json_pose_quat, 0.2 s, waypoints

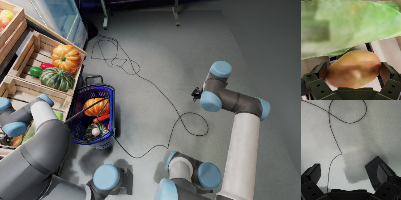R 333 -249 630, 3 -2 -100, -66 -75 -1, 85. L 206 804 500, -24 31 -92, -94 17 30, 79. Camera -96 24 1362, 54 1 -84, -1 -100 -2
{"right": {"position": [0.333, -0.249, 0.630], "rotation": [0.002, 0.935, -0.354, 0.019], "gripper": 0.085}, "left": {"position": [0.206, 0.804, 0.500], "rotation": [0.003, -0.612, 0.765, 0.199], "gripper": 0.079}}

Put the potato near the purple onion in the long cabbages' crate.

{"right": {"position": [0.333, -0.249, 0.629]}, "left": {"position": [0.204, 0.803, 0.497], "rotation": [0.000, -0.612, 0.765, 0.201], "gripper": 0.085}}
